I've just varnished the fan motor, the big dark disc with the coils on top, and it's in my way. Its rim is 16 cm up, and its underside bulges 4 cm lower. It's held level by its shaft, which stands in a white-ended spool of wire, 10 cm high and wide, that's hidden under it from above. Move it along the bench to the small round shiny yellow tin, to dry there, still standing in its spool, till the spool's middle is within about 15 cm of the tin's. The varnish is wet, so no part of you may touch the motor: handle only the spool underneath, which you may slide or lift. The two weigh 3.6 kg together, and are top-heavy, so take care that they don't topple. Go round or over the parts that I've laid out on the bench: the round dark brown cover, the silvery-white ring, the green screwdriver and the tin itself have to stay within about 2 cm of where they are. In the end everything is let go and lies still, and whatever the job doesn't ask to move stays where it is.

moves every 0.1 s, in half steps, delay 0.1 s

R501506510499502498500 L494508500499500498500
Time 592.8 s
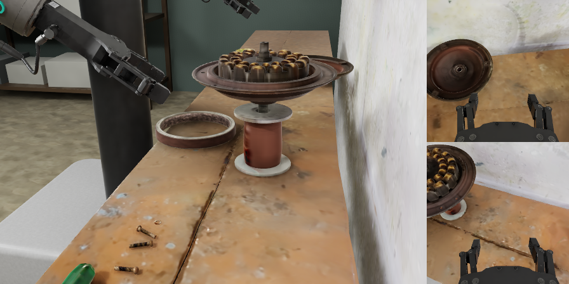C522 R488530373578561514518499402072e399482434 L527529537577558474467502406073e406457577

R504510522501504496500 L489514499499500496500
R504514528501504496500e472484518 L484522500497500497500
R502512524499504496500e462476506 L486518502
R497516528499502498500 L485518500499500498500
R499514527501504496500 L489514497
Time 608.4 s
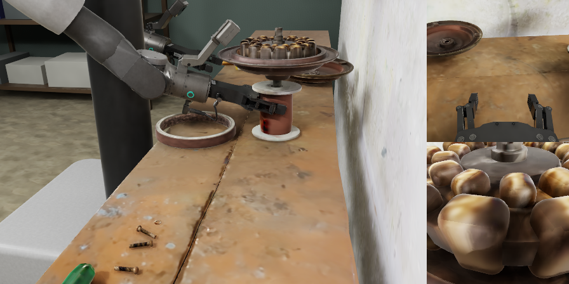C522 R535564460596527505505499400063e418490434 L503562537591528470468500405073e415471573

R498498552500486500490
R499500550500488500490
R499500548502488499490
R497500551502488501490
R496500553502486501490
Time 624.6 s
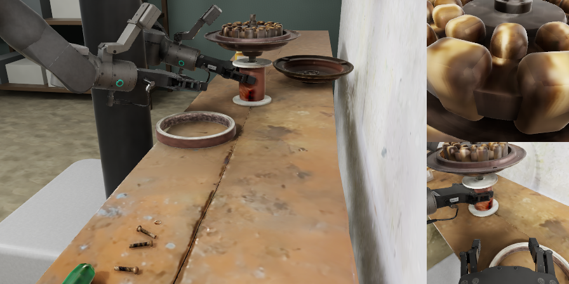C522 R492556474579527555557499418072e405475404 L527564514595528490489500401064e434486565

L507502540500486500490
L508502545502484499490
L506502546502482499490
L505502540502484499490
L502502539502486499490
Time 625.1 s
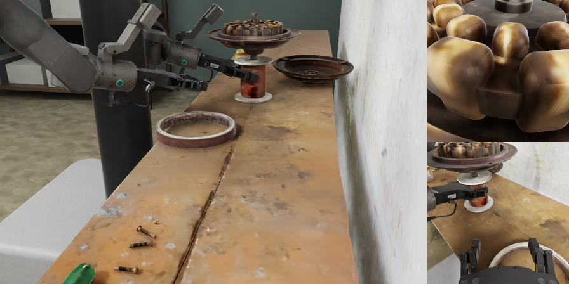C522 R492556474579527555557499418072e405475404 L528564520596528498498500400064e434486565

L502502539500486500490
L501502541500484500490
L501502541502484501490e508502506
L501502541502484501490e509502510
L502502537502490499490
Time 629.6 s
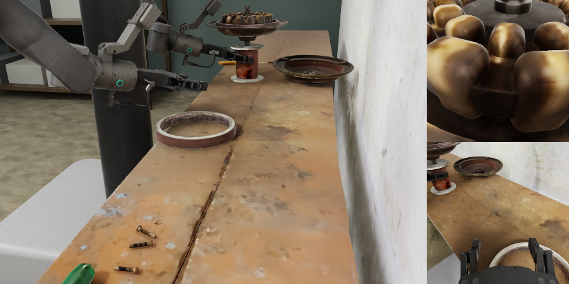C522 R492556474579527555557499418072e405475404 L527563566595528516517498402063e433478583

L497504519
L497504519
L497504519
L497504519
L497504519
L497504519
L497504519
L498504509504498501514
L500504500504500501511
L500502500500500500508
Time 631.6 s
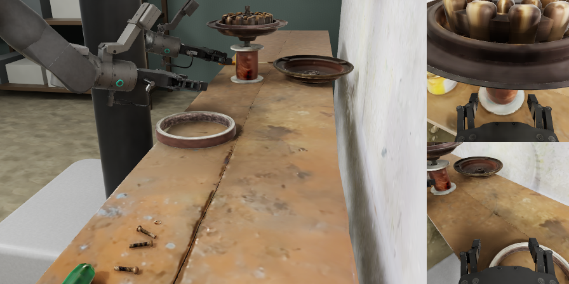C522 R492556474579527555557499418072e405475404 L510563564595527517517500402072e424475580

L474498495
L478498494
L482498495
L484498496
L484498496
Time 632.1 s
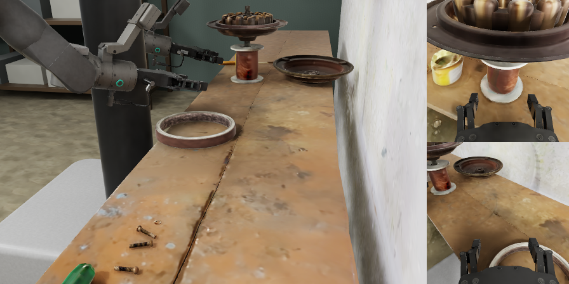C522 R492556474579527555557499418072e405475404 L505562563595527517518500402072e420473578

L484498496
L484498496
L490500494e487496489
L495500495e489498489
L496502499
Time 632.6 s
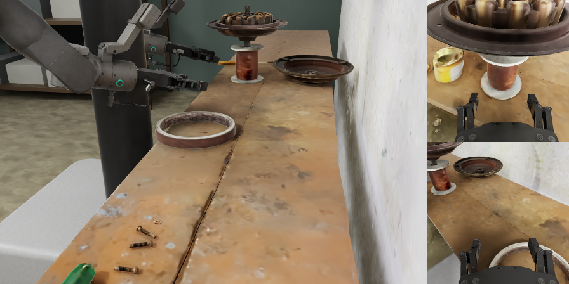C522 R492556474579527555557499418072e405475404 L502561562595527517518499402072e419472577

L498502499
L497502497
L497502497
hold
hold
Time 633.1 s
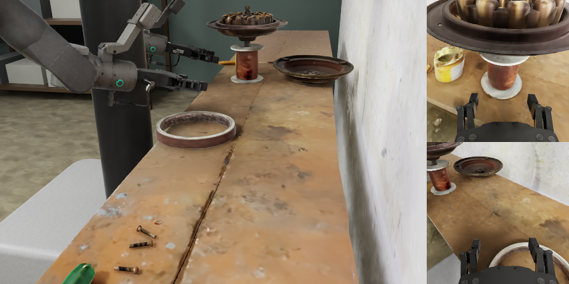C522 R492556474579527555557499418072e405475404 L502561562595527517518499402072e418472577

hold
hold
hold
hold
hold
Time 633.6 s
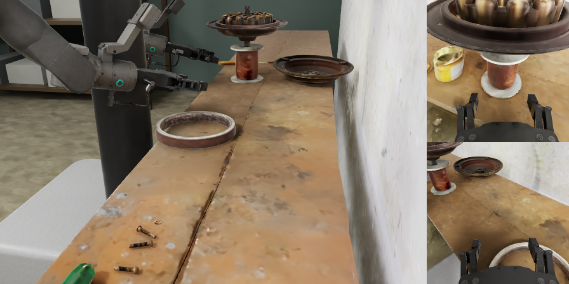C522 R492556474579527555557499418072e405475404 L502561562595527517517499402072e418472577

hold
hold
hold
hold
hold
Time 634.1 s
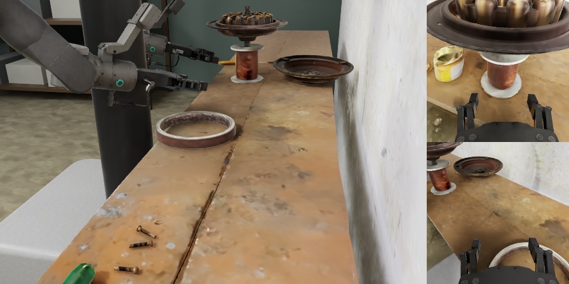C522 R492556474579527555557499418072e405475404 L502561562595527517517499402072e418472577

done
